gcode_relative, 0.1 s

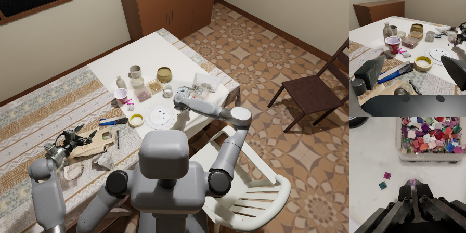R 606 -100 10, 40 -15 -90, -35 -94 0, 10. L 301 452 265, 89 -38 -27, -38 -92 4, 88. Camera -186 -44 1168, 53 3 -85, 3 -100 -1

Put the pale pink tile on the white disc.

T1 G91 G1 X-0.8 Y0.1 Z4.9 A0.0 B0.1 C0.0 S3.8
